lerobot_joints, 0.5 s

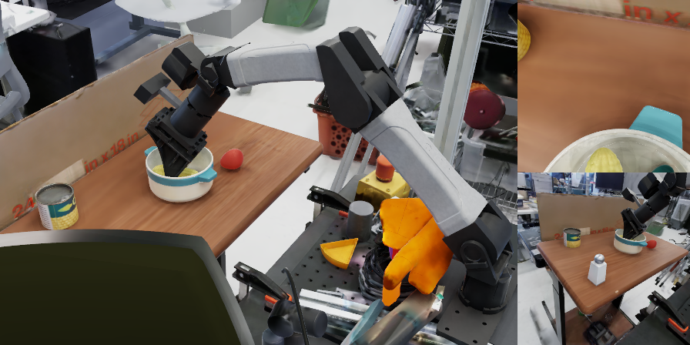R joints -1 141 123 -39 -20 -12, 569 40 36, 51 34 -79, 35 -92 -17, 30. Camera -110 744 687, 47 -68 -56, -82 -57 0
{"j1.pos": -1.0, "j2.pos": 141.4, "j3.pos": 123.0, "j4.pos": -39.1, "j5.pos": -20.3, "j6.pos": -12.4, "grip.pos": 40}

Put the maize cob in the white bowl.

{"j1.pos": -1.0, "j2.pos": 141.9, "j3.pos": 122.9, "j4.pos": -38.8, "j5.pos": -19.7, "j6.pos": -12.1, "grip.pos": 21}
